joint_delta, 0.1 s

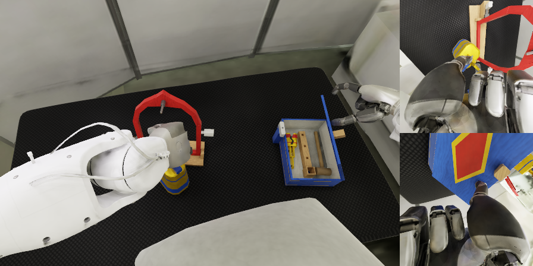R joints 6 -83 77 92 -80 13 -6, 475 -433 174, 25 43 -87, -87 50 0, 92, tips -58 -43 201, -57 -149 201, -20 -77 99, -1 -80 93, 17 -86 82. L joints 116 -43 -28 115 -130 24 9, 433 65 213, 43 23 -87, 44 -90 -2, 16, tips -43 84 194, -42 109 194, -21 76 101, -1 78 95, 16 83 83. Camera 176 45 780, 46 -11 -88, -23 -97 0

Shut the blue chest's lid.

R566576444518447504448503t500500500i500501500 L535507450429433304613484i500500500
